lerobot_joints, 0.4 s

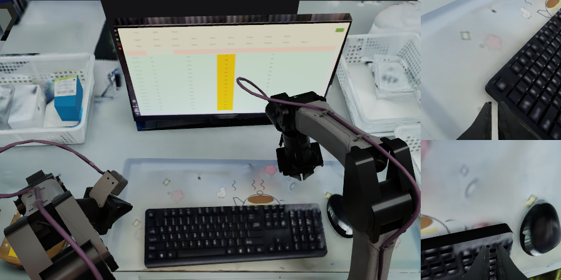R joints 17 114 90 -75 13 20, 335 -168 97, -7 -27 -96, -2 -96 27, 5. L joints 37 93 51 -54 49 82, 263 269 94, 39 -65 -65, -72 -66 23, 5. Camera -119 77 883, 59 -2 -81, -3 -100 0
{"right_j1.pos": 16.9, "right_j2.pos": 113.7, "right_j3.pos": 89.7, "right_j4.pos": -74.7, "right_j5.pos": 13.4, "right_j6.pos": 19.8, "right_grip.pos": 5, "left_j1.pos": 36.6, "left_j2.pos": 93.1, "left_j3.pos": 50.7, "left_j4.pos": -54.4, "left_j5.pos": 48.8, "left_j6.pos": 81.7, "left_grip.pos": 5}

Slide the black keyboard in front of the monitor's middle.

{"right_j1.pos": 6.8, "right_j2.pos": 90.8, "right_j3.pos": 83.4, "right_j4.pos": -74.8, "right_j5.pos": 11.5, "right_j6.pos": 12.7, "right_grip.pos": 59, "left_j1.pos": 32.0, "left_j2.pos": 75.5, "left_j3.pos": 59.5, "left_j4.pos": -61.0, "left_j5.pos": 36.9, "left_j6.pos": 56.8, "left_grip.pos": 60}
